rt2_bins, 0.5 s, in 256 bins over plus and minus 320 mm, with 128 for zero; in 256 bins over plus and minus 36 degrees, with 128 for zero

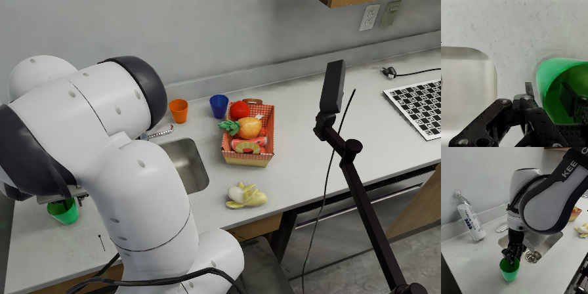R 447 234 65, 0 14 -99, -1 99 14, 35. Camera -202 0 881, 63 -24 -73, -36 -93 0

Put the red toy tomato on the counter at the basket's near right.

0 128 124 146 128 128 128 156
